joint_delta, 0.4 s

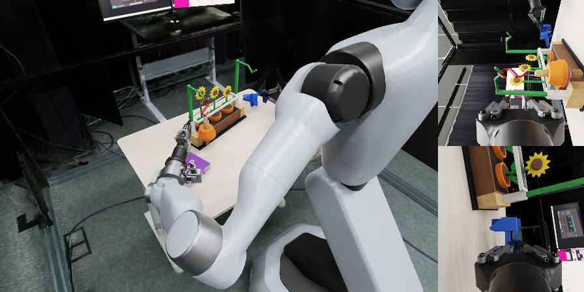R joints -41 41 -26 89 -25 -15 7, 608 -203 102, 91 29 -30, 33 -7 94, 6. L joints 80 -33 -17 -87 55 -30 -44, 458 270 216, 73 -68 9, 5 -8 -100, 25. Camera -252 611 825, 62 -41 -67, -56 -83 -1

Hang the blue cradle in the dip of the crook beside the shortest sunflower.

R500454539572616506412494 L485473549463419483541498
